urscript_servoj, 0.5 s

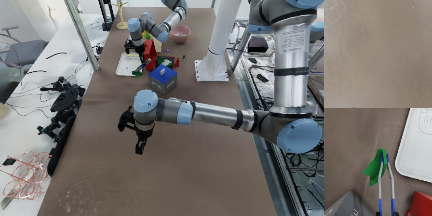R joints 37 -12 51 -95 119 47, 550 105 166, -10 -3 -99, 22 -98 0, 22. L joints -92 -84 -104 -90 -133 7, 475 804 275, 11 5 -99, -21 -97 -7, 87. Camera 377 1125 1005, 2 -58 -81, -100 -3 0
servoj([0.6449, -0.2126, 0.8938, -1.6605, 2.0789, 0.8252]) # right
rq_move(190) # right
servoj([-1.5989, -1.4740, -1.8202, -1.5653, -2.3246, 0.1282]) # left
rq_move(2) # left

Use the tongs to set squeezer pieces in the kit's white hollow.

servoj([0.6550, -0.3747, 1.5242, -2.1269, 2.0860, 1.0153]) # right
rq_move(255) # right
rq_move(1) # left
